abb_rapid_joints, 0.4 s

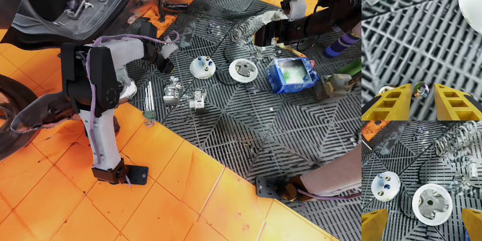R joints 6 115 106 -43 -17 -4, 517 -208 191, 55 35 -76, 33 -93 -18, 93. L joints -8 135 100 -29 21 34, 532 179 13, 37 -41 -84, -73 -68 1, 28. Camera 73 59 560, 29 6 -95, 8 -100 -4
T_ROB_R: MoveAbsJ [6.0,115.2,105.7,-42.9,-16.6,-3.9], vmax, fine, tool0;
T_ROB_R: g_MoveTo 93.2;
T_ROB_L: MoveAbsJ [-7.7,134.8,100.3,-28.9,20.7,34.1], vmax, fine, tool0;
T_ROB_L: g_MoveTo 28.2;

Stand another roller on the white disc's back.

T_ROB_R: g_MoveTo 93.4;
T_ROB_L: MoveAbsJ [-7.6,134.7,100.2,-28.7,20.5,34.1], vmax, fine, tool0;
T_ROB_L: g_MoveTo 27.3;
